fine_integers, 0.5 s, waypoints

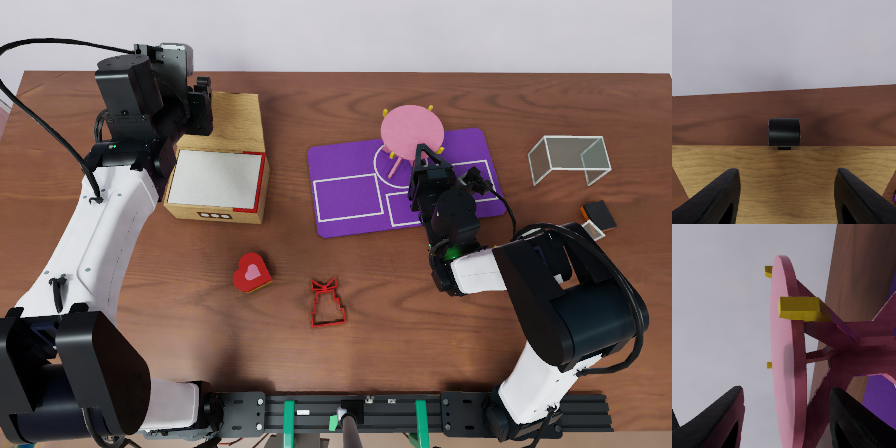R 452 -132 129, 98 13 -15, -15 -2 -99, 41. L 501 266 251, 85 -7 -52, -8 -100 -1, 45. Camera 67 36 793, 35 -1 -94, 0 -100 1
45196,-13214,12898,-13850,12149,-10475,4121,50061,26625,25080,27046,-1155,15222,4509

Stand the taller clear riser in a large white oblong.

41561,-17218,14315,-15054,11348,-11278,4081,50073,26600,25109,27039,-1162,15230,4596
